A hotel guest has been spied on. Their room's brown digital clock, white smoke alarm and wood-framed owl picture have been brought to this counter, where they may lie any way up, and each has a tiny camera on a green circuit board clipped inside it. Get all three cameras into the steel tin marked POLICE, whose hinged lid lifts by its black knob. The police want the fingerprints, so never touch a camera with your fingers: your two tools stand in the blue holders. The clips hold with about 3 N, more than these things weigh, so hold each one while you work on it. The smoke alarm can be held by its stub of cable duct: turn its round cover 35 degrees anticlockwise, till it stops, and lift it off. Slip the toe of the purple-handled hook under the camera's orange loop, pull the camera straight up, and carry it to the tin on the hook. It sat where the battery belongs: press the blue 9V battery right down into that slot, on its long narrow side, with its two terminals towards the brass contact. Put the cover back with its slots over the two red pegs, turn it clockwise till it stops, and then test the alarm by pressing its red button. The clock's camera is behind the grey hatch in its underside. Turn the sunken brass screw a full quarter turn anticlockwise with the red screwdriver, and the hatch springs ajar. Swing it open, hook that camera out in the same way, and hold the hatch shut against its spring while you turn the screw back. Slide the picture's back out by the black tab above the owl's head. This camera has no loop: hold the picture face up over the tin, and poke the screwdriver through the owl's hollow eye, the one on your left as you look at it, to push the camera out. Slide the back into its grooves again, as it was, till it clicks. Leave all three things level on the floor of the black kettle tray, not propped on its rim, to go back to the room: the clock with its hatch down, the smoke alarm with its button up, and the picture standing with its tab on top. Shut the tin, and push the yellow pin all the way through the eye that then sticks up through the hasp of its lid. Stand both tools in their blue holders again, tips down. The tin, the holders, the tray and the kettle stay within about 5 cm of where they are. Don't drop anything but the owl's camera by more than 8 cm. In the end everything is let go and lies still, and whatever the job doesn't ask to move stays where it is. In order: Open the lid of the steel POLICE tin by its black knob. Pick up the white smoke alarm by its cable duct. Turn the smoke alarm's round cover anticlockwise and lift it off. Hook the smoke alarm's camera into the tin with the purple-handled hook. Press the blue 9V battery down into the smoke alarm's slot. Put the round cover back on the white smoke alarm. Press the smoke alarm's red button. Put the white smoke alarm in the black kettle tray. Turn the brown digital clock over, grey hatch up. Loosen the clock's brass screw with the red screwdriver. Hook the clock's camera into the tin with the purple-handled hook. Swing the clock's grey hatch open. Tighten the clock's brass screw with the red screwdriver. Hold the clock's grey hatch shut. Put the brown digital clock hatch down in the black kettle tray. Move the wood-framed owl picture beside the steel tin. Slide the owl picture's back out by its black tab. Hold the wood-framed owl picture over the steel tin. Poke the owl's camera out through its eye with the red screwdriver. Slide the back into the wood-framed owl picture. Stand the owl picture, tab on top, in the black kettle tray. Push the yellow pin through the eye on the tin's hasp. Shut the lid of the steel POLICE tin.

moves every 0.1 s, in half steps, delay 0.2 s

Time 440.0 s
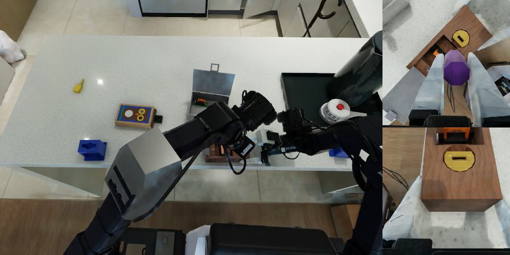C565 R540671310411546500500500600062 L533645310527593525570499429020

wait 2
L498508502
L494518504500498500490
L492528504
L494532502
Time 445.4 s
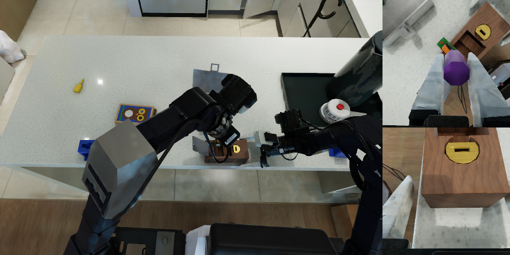C565 R541672308412547499499501600085 L523638316530592527562503421020

R550470523502508498500 L463474546510506495490
R556474527503508492500 L465472546510514497490
R560474532503512492500 L465472546510512497490
R561476540503514488492 L461478552510510495490
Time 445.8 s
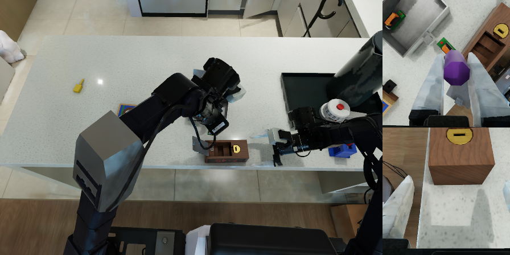C565 R552668310413550501502502600085 L518633324534590528552507415020

R563482542503514484492 L463488550508512498490
R563484544505516484495 L461492552508510498490
R566482538505516484493 L469510550508510498490
R568480532503514482494 L473528548508510498490
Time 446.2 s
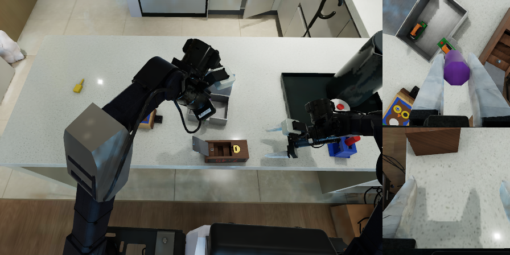C565 R564666317420559509512500599078 L511629333539587530544512411020

R568478530501514482500 L477536544506508500490
R568476526501514484494 L476548540502506502490
R571476522501514482494 L482552537502506500490
R571476520501514482500 L484552533502504500490
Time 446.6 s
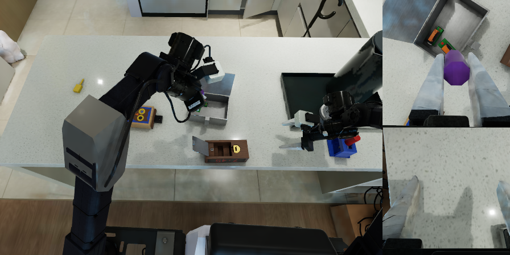C565 R577664321429569515520500598070 L508634341543585532537516408020

R571472514501514484494 L487534519
R573472508499514484494 L491512509
R570472506499512484500 L494498504
R570470502499512484494 L494498504
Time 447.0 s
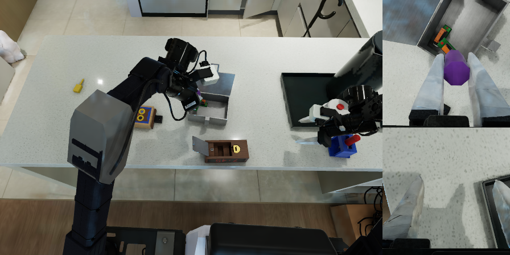C565 R591662323441578518529499596062 L507642344543585531535516408020

R572468496497512482494 L494498504
R570468494497512484500 L494498502
R567466490497510484494 L496498502
R567468486497510484494
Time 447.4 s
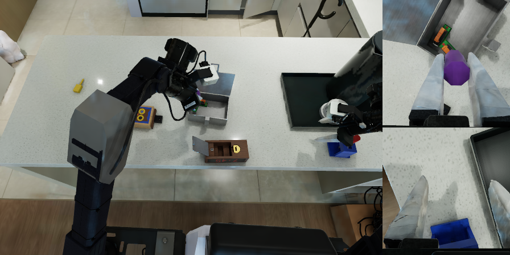C565 R605658322452585519536499593056 L506642345543585531535516408020

R561468486497510486500
R540474492500508492500
R529478490500506492494
R527480488500504492494
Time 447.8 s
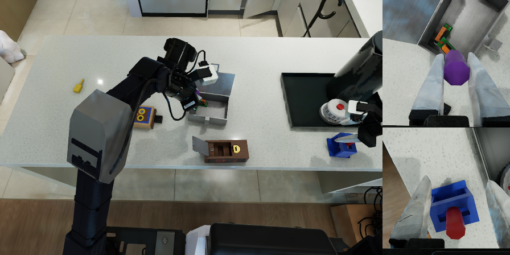C565 R615654318461590518541500591051 L506642345543585531535516408020

R529478488500504494500
R526480492500504494500
R520484495500504494500
R516486495
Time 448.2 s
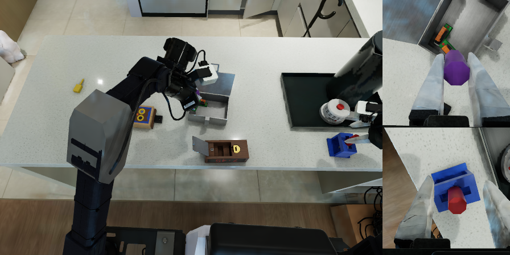C565 R620652316465592516543501590046 L506642345543585531535516408020

R514486495502502498500
R516484495502504496500
R514484495
R512486497502502496500
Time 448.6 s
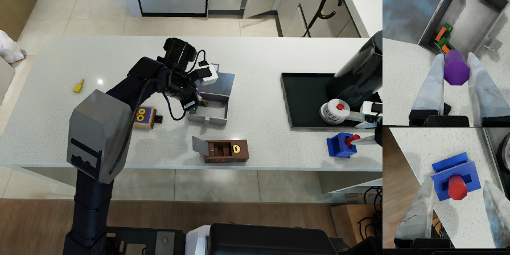C565 R623651314467593515544501590046 L506642345543585532535517408020

R508490500
R504492502
R502492502
R502492502
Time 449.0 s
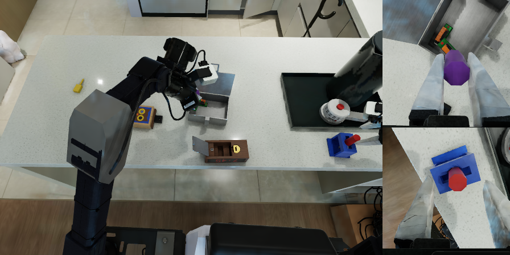C565 R624650314469594515545501589046 L506642345543585532535517408020

R502492502
R502494502
R500494502
R500496502
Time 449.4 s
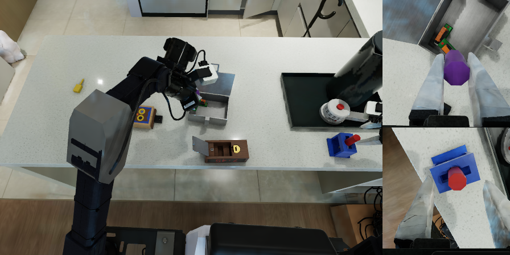C565 R625650314469594515545500589046 L506642345543585532535517408020

hold
hold
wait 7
L502514500502502498490
L506526498
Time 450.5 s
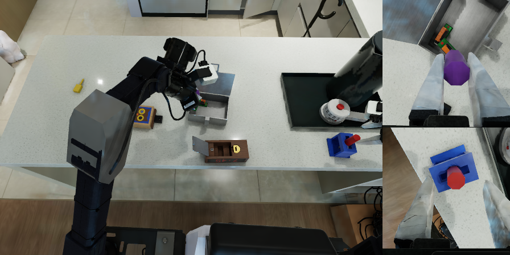C565 R625649314470594516545500589046 L506642345543585532535517408020

L502542496
L500542496
L498536498
L498530498
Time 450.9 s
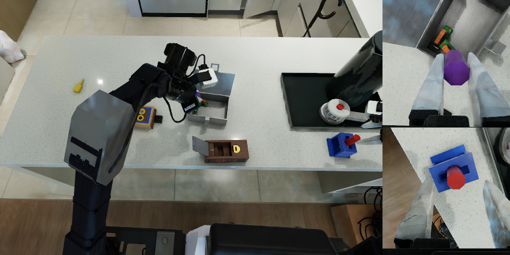C565 R625649314470594516545500589046 L507646345544583533535518408020

L500524498
L500524498
L500522498
L500516498
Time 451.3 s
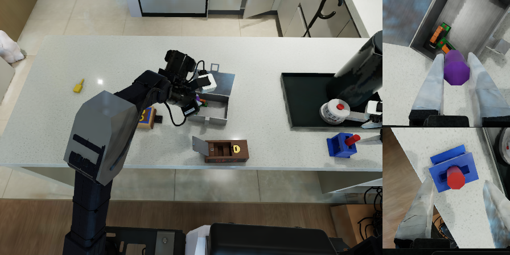C565 R625649314470594516545500589046 L507650345544583533535518408020

L500516498
L500518500
L500520498
L500516498
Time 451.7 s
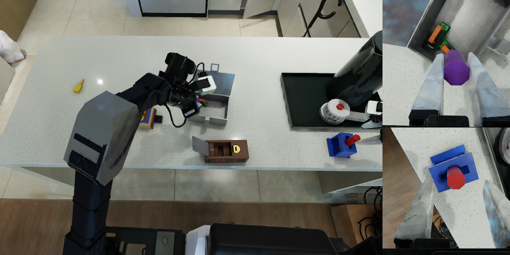C565 R625649314470594516545500589046 L507652345544583533535518408020

L500512500
L500508500
L500508500
L500508498
